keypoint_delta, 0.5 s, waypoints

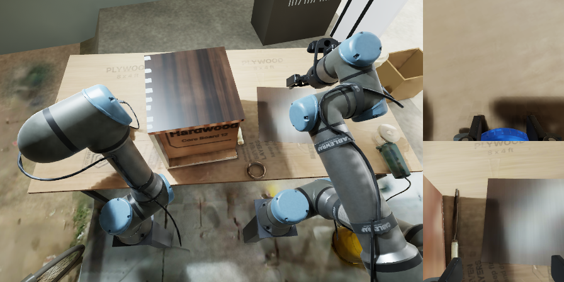R 328 607 556, -1 88 47, 100 0 2, 88. L -482 996 625, 4 98 20, 99 -1 -17, 50. Camera 1014, 0 88 48, 100 0 0

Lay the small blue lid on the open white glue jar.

L494498464504500499495500500
